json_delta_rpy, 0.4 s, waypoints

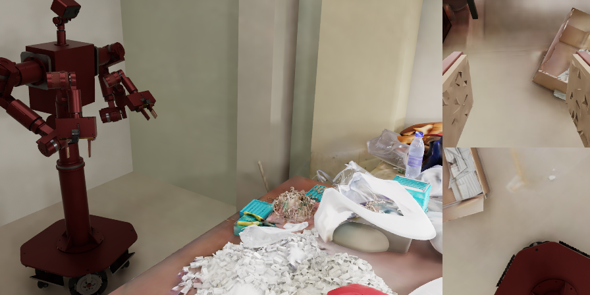R 429 -436 263, 8 -16 -98, -89 -45 0, 74. L 422 137 260, 72 -26 -64, -34 -94 0, 38. Base. Head 0 34. Camera 1503 -1707 863, -34 88 -34, 93 36 0

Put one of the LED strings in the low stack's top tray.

{"right": {"position": {"x": 0.1, "y": -0.2, "z": 0.0}}, "left": {"position": {"x": 0.0, "y": -0.1, "z": 0.1}, "rotation": {"roll": 0.0, "pitch": 0.0, "yaw": -0.1}, "grip": 0.49}, "base": {"forward": 17.9, "left": 7.6, "turn_left": -0.2}, "head": {"pan": 0.0, "tilt": -0.1}}
